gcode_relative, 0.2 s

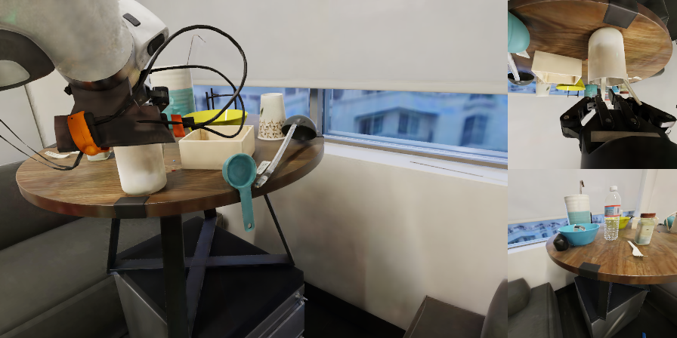R 382 -130 125, 59 61 -53, -72 69 0, 24. Camera 62 -610 226, 76 55 -36, 57 -82 -5

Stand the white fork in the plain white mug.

G4 P0
